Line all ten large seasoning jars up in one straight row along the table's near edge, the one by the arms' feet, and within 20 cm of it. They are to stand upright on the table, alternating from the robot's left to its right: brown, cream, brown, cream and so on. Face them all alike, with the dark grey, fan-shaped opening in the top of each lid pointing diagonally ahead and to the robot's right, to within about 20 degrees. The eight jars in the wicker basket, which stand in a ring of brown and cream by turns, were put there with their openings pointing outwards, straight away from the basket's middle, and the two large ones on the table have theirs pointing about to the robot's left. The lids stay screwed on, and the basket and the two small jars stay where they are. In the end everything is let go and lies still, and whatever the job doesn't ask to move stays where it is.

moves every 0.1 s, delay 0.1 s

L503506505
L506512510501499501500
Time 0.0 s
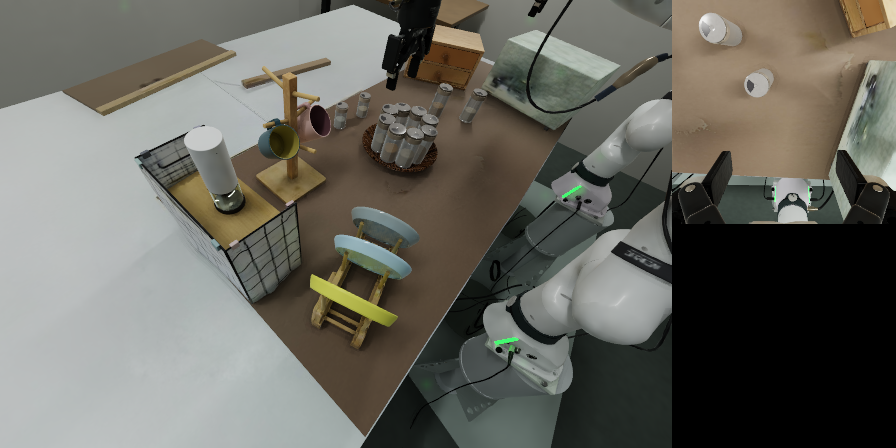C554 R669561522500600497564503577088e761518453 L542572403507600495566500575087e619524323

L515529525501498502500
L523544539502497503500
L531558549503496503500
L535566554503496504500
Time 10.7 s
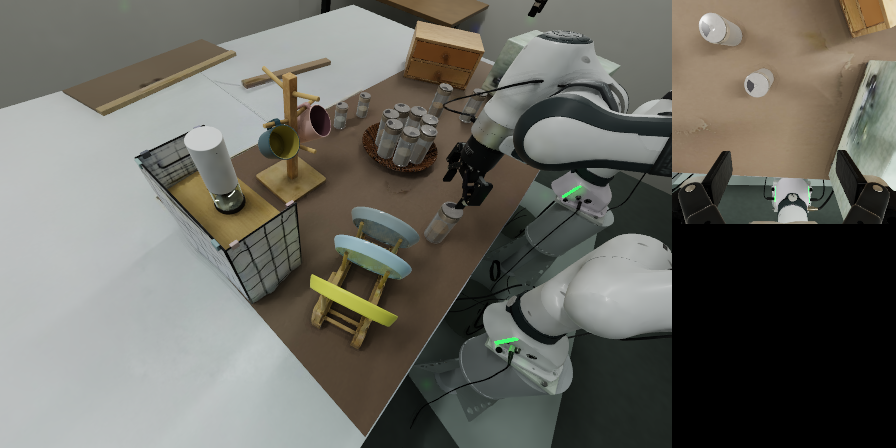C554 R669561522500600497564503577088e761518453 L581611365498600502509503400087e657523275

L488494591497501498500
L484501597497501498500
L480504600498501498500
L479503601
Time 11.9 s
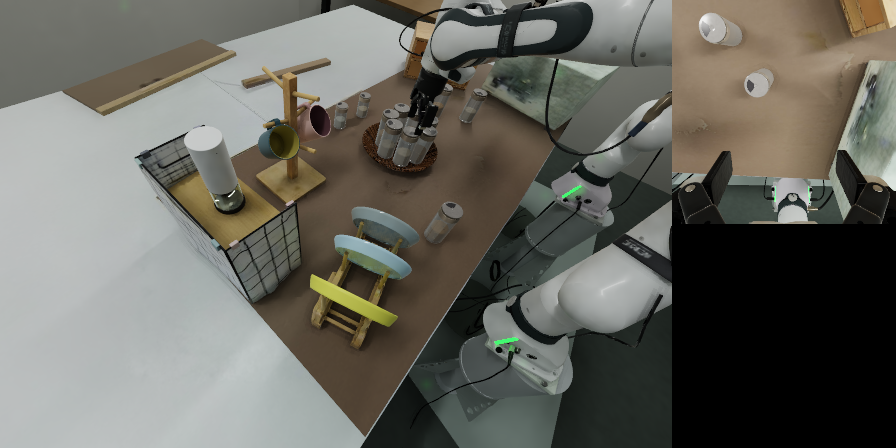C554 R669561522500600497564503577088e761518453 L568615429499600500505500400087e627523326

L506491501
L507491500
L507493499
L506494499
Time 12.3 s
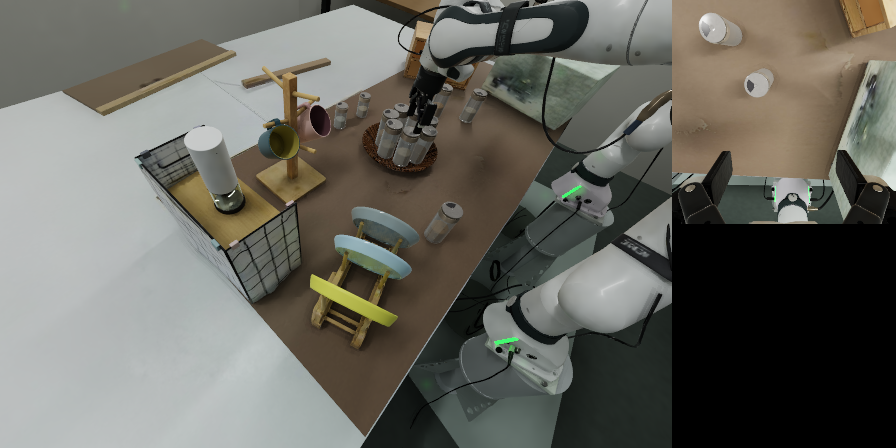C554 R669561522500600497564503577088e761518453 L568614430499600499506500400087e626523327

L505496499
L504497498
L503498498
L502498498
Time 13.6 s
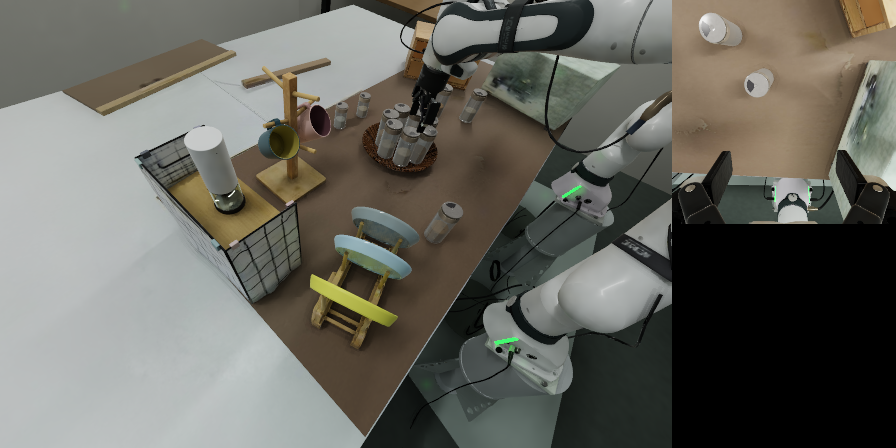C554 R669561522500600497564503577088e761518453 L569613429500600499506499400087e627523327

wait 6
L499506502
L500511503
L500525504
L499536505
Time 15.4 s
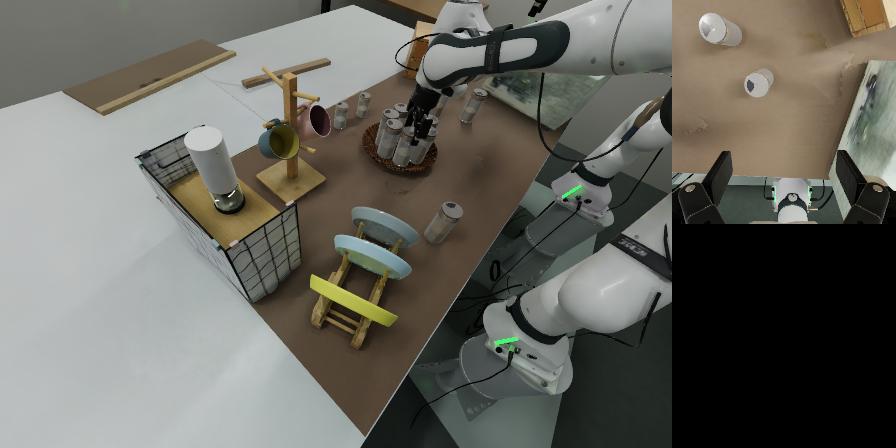C554 R669561522500600497564503577088e761518453 L569625430500600500506500400086e625524329

L499503504500500500460
L498503504500500500460
L498502502499500500460
L498502501499500499460
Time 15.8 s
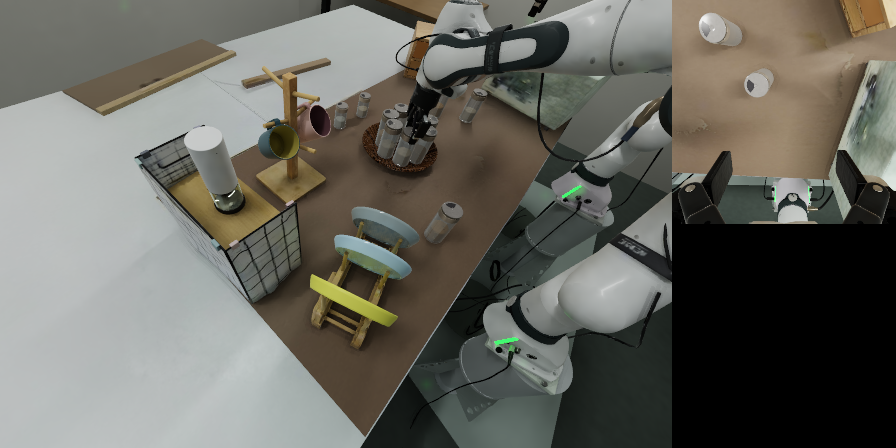C554 R669561522500600497564503577088e761518453 L569625431500600501505501400057e625524329

L498502501499500499460
hold
hold
hold
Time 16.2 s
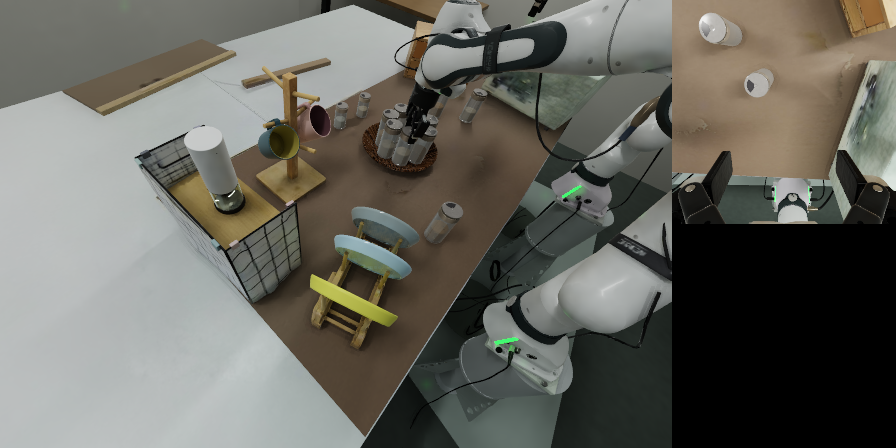C554 R669561522500600497564503577088e761518453 L569625431500600501506501400057e625524330

L501501499
L502493498
L502484497
L502471496
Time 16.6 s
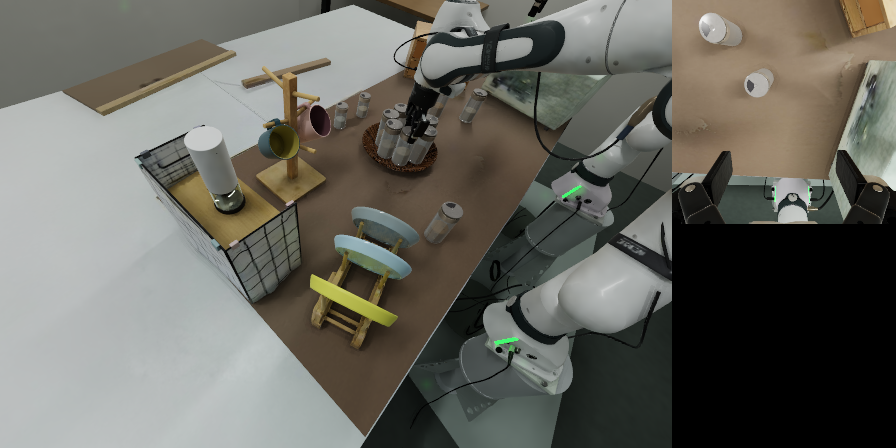C554 R669561522500600497564503577088e761518453 L569625431500600499506499400057e624525330

L501458495
L498452487501492501490
L497451476502483501490
L497460463502465502490
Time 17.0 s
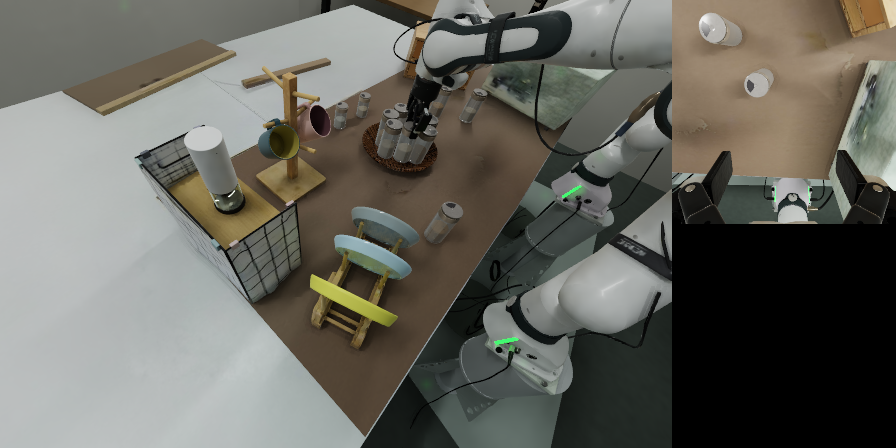C554 R669561522500600497564503577088e761518453 L568618429501600498512498401057e625524328

L497469454502451502490
L503479448502440502490
L509486445502434502490
L518490446502431502490
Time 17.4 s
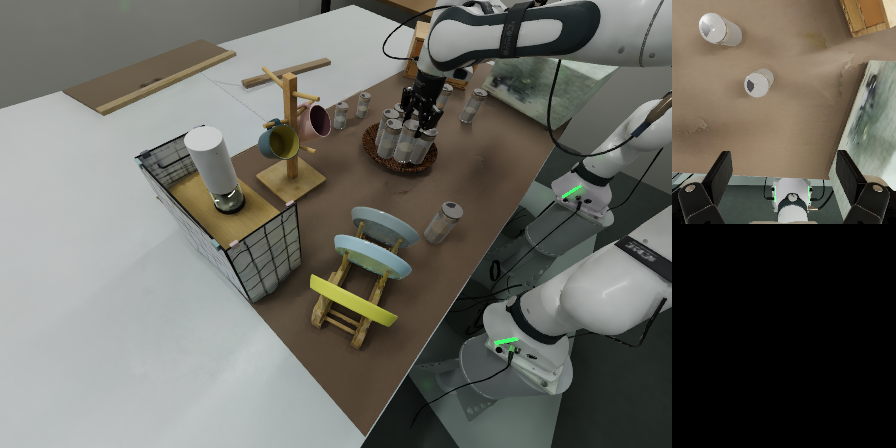C554 R669561522500600497564503577088e761518453 L565613418501600497563497422057e628521321

L523491447502430502490
L528492450503430503490
L530492452504429503490
L533493455504429504490
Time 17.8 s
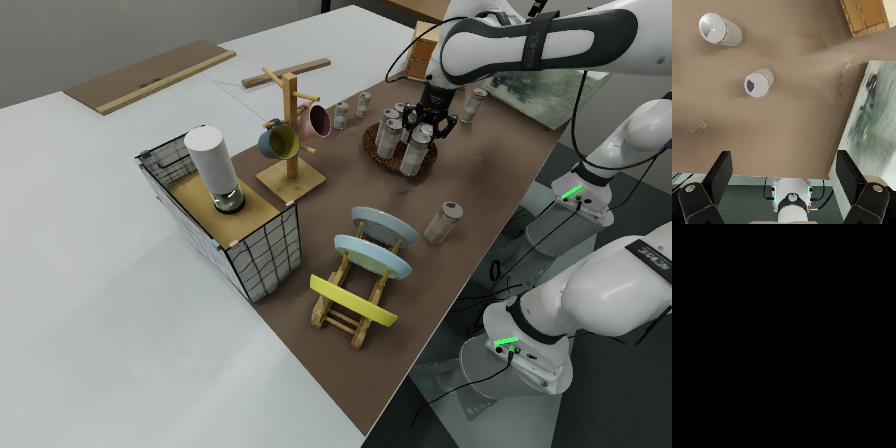C554 R669561522500600497564503577088e761518453 L571614405503600495599497485057e634518311

L534494457504429504490
L534495458504429505490
L534496459504429505490
L532497459504429505490
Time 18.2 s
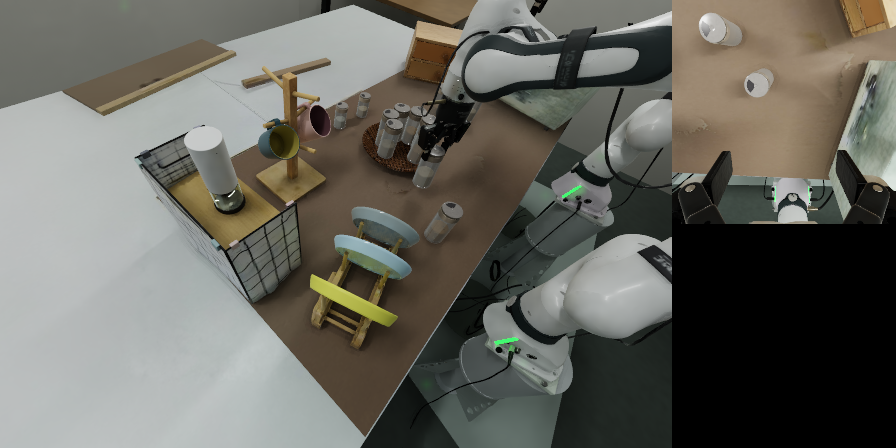C554 R669561522500600497564503577088e761518453 L580615394504600495583500555057e643517301

L531497458505429506490
L530498458505433506490
L529499458505437506490
L528503459505452506490
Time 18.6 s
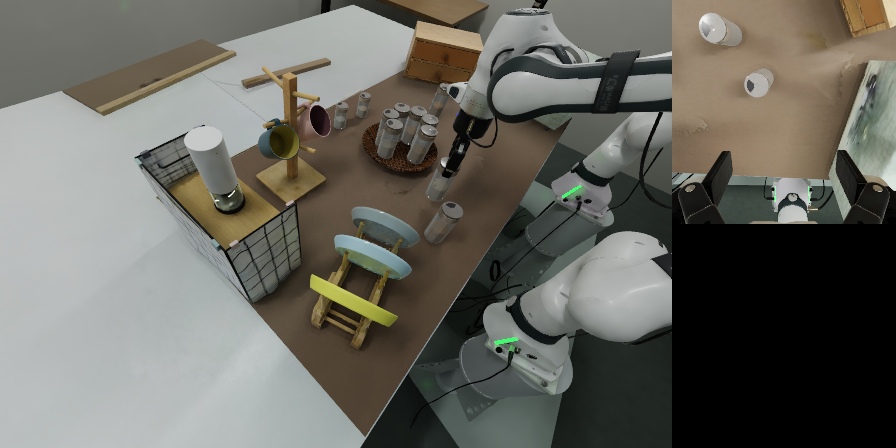C554 R669561522500600497564503577088e761518453 L589616383505600495528503596057e653519292

L526506459505466506490
L519513466505481506490
L513519472505489505490
L506519483505494505490
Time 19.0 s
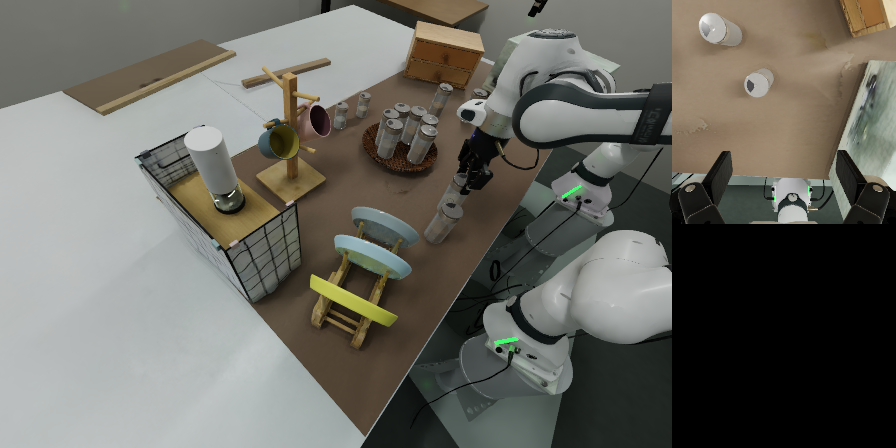C554 R669561522500600497564503577088e761518453 L596621373504600495502505600057e663521285

L501516490505497505490
L498510497505498505490
L498505500505499504490
L498502501505499504490
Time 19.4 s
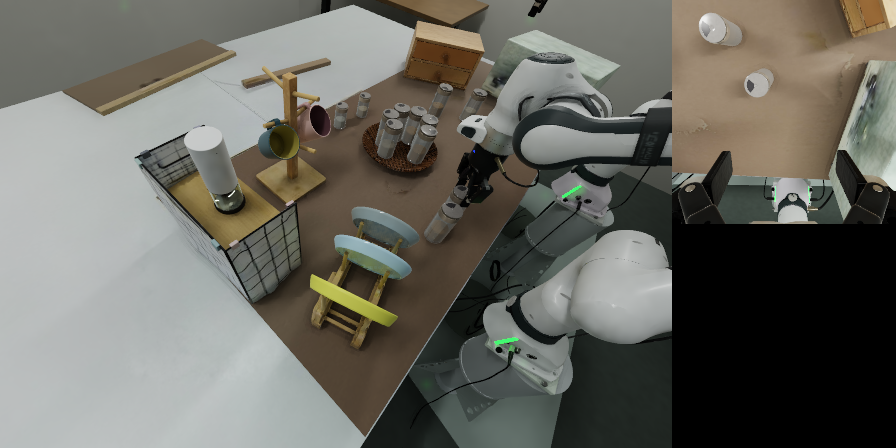C554 R669561522500600497564503577088e761518453 L596627370503600496500504600057e665522283

L498500501505499504490
L498500501505499504490
L498501501505499503490
L499501500504499503490
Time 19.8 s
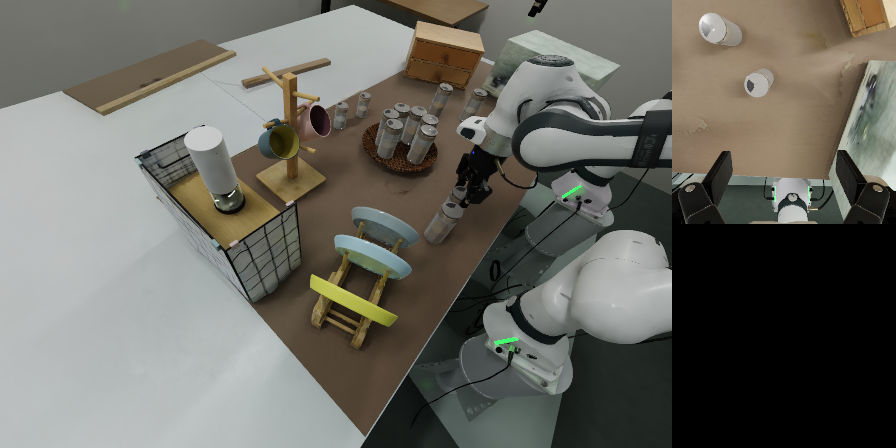C554 R669561522500600497564503577088e761518453 L596627370503600496500504600057e665522283

L499501500504499503490
L499501500504499503490
L499501500504499503490
L499501500504499503531
L500501499503499503531
L501501498502499502531
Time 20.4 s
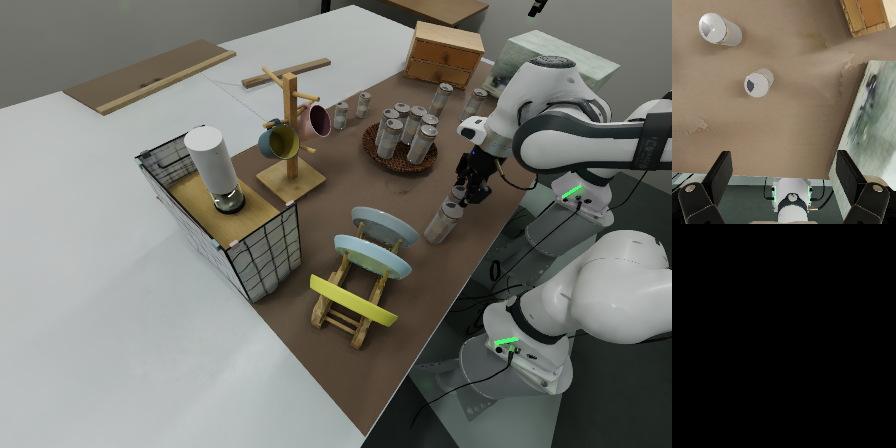C554 R669561522500600497564503577088e761518453 L596627371501600499500501600064e666523282

L501500498501500501523
L500498499501500501511
L500497501
L500498501
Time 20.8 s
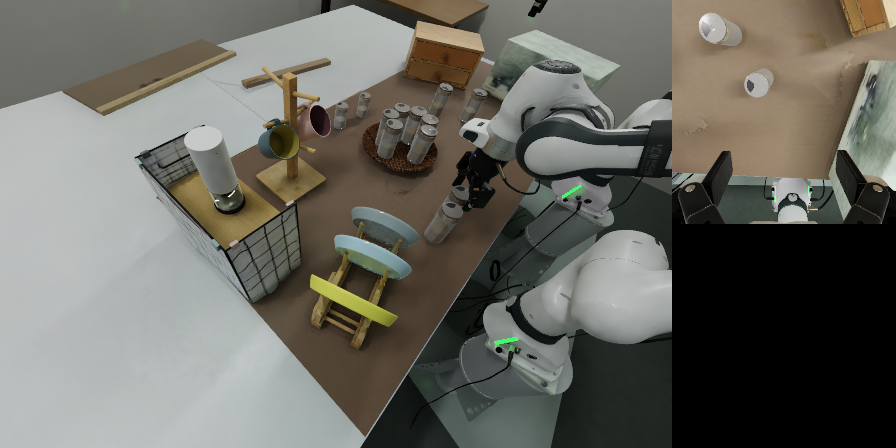C554 R669561522500600497564503577088e761518453 L596627370500600500499500600087e667524281

hold
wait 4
R498507498500499500500 L501491501
R496514497500498500500 L501482501
R489535492501495500500 L499462510500502499500
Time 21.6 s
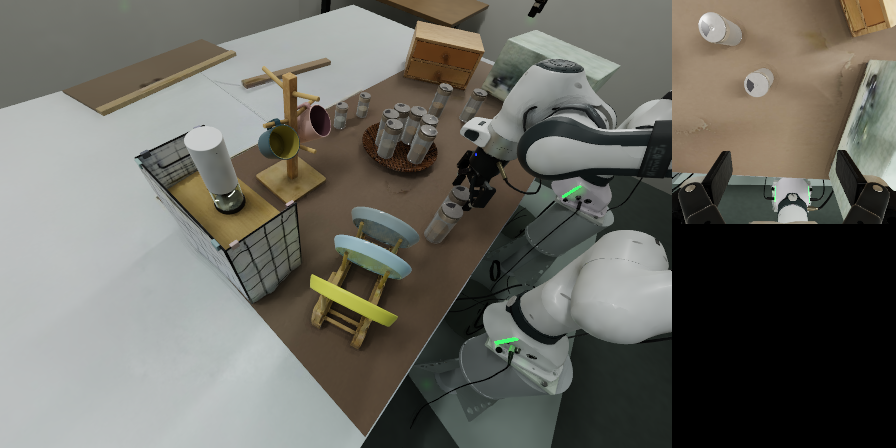C554 R669562521500600497564503577088e761518453 L595626370499600501499499600087e668524280

R483552488501491500500 L497443519499504499500
R479570483502488500500 L492447544499518499500
R478580480502487500500 L487460566498532499500
R478584479502487501500 L483479582496551499500
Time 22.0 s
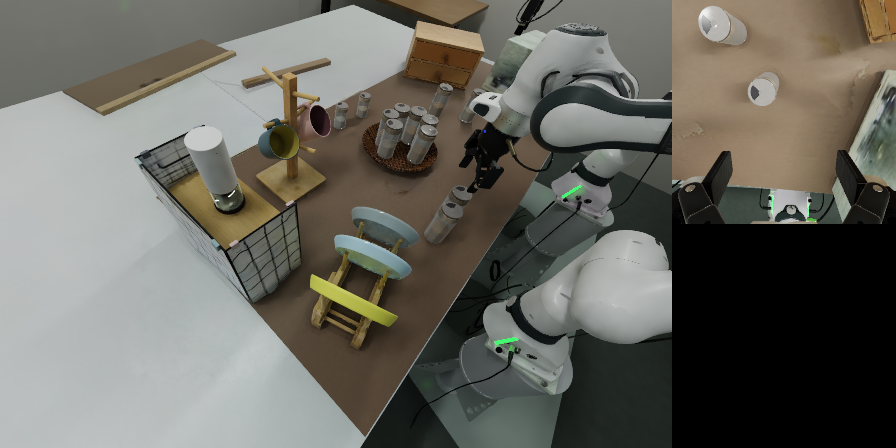C554 R662580518500600497557502582088e760518452 L595611380497600505512496599087e664523283

R479585480502486501500 L478494591494563499500
R483581483503486501500 L474502597493570498500
R485576485503487501500 L470504601494573499500
R491558491503489500500 L469506599495572499500
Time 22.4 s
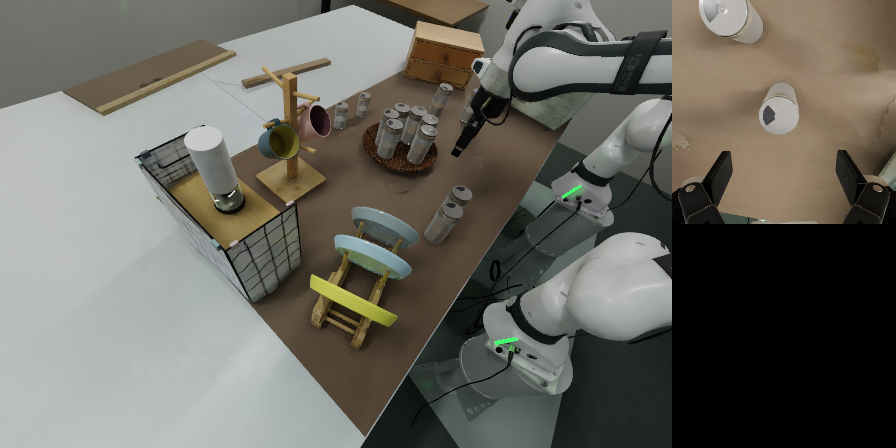C554 R655605512500600498547502588088e758519453 L592608406499600503571499571087e648518299

R496541496503491500500 L468508595496570499500
R499521500502494500500 L473512573496556500500
R500507502502496501500 L477516552496543500500
R500500502502497501500 L483513527495527500500
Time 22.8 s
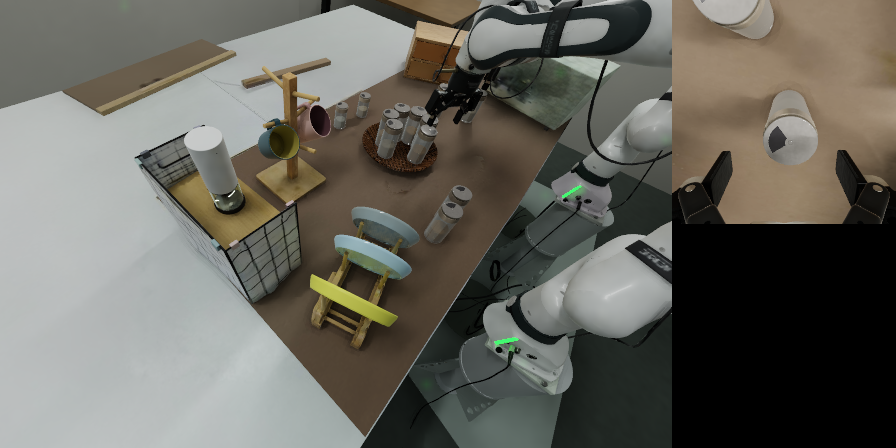C554 R654616510501600498542502591088e755519454 L587611430500600504598499518087e634519317

R500498502502498501500 L487506512496515500500
R500498502502498501500 L489501503496508501500
R500498502502498501500 L491498498496505501500
R501499502 L491499496496504501500
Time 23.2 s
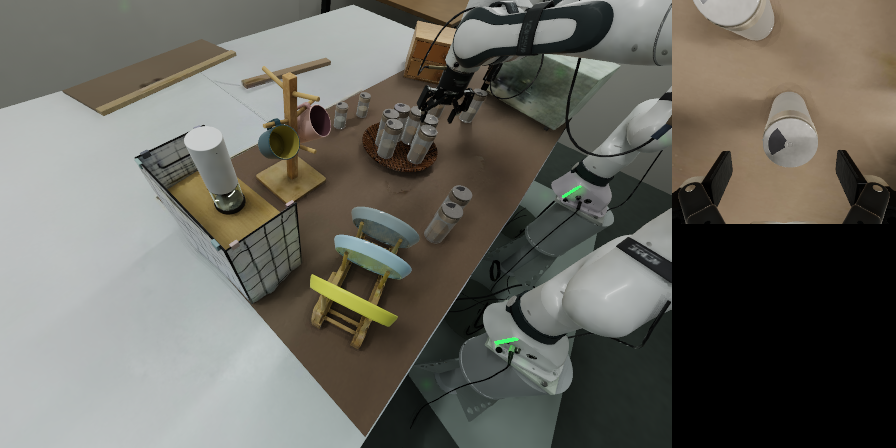C554 R654616510500600498541501591088e755519454 L586612434501600503600499507087e630521323

R502499501 L492500496496503501500
R502499500 L492501498497502501500
R502499499 L494502499
L496502500
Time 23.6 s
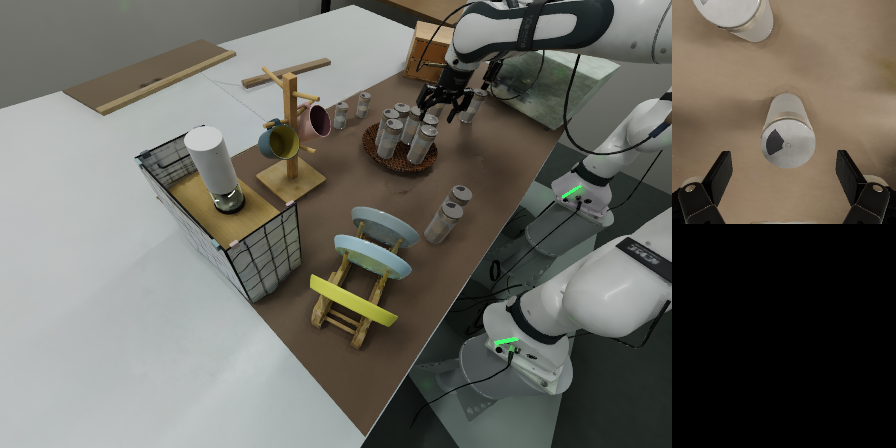C554 R654616511500600499540501592088e756519454 L584612433500600500600500505087e630521324

L499502500
hold
hold
hold
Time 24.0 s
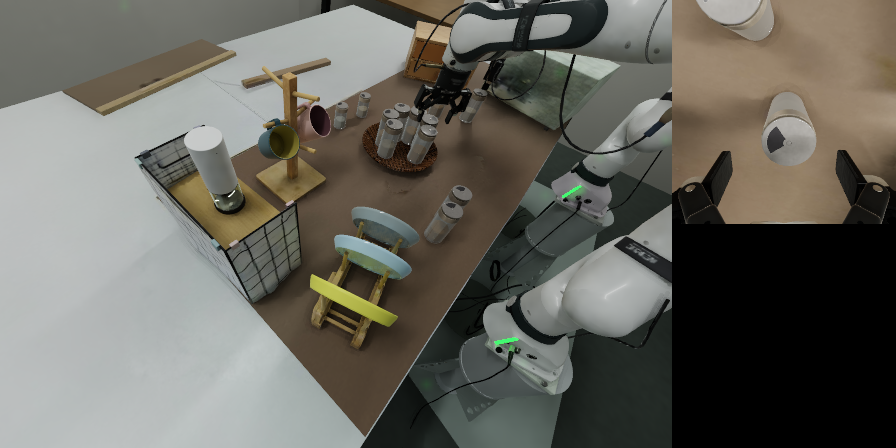C554 R654616510500600500540500592088e756519453 L583613433500600500600500504087e629522325

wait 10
R499506501 L500504499
R499511501 L500510499
R499524501 L500524499
R499535501 L500536500
R499535501 L499538502
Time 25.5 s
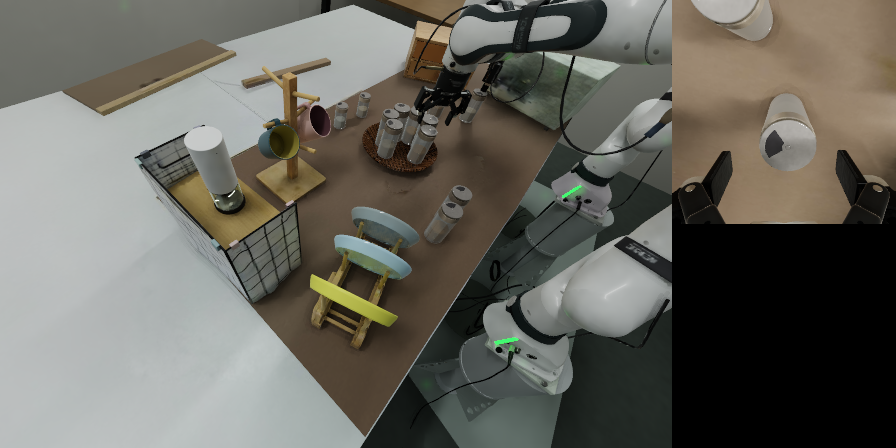C554 R654620511499600500540500592088e755519454 L584616432500600499600500504087e629522325

R499531501 L499535504
R499519501 L498524505
R499509501 L498514506
R499503501 L498508505
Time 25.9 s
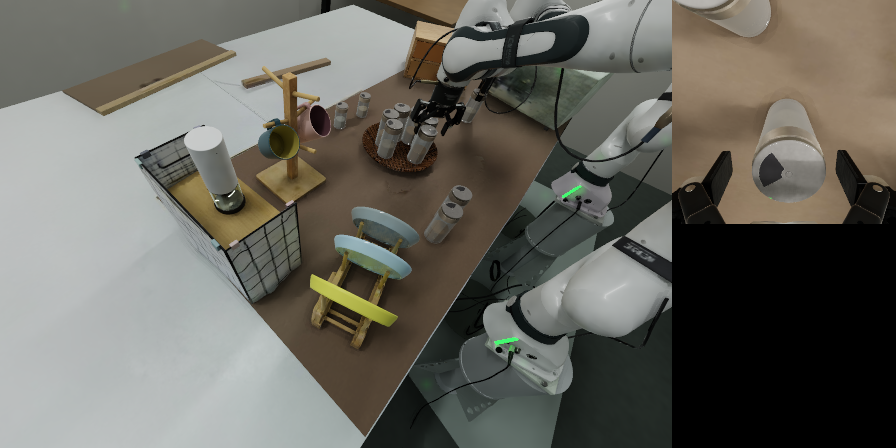C554 R654628511500600499540501592088e753520456 L584623432501600498600499504087e628522326

L498505505
R499500501500500500460 L498505505502499501460
R499501500500500500460 L498505505502499501460
R499501500500500500460 L499505504501499500460
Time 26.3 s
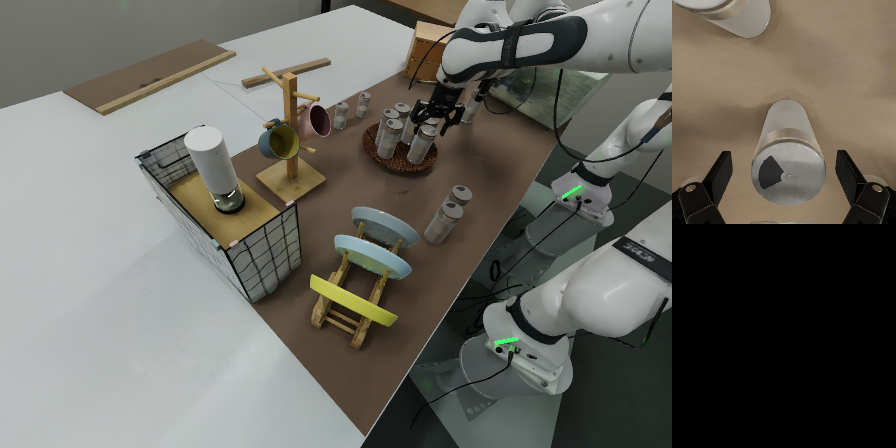C554 R654628511500600500540501592073e753520456 L584623433500600500600500504071e628523327

R500501500500500499460 L499505502500499500460
R500501500500500499460 L500503502500500500460
R500501500500500499460 L500503502500500500460
R500501500500500499460 L500503502500500500460
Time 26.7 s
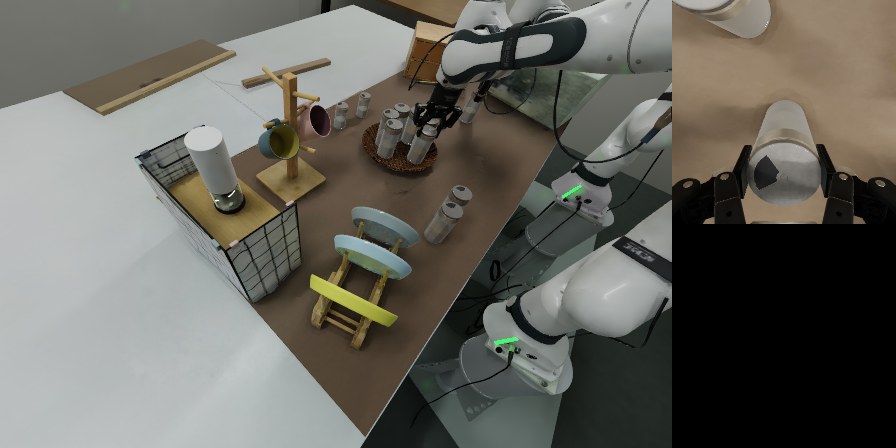C554 R654628511500600500540500592057e753520456 L584623433500600500600500504057e628523327

L500503502
L500503502
L500503502
L500503502
R502492499 L500494501
R503483498 L501485500
R510475492500506500490 L502473498
R516468486500512500490 L503461496
R524467479500529501490 L508456485500492500490
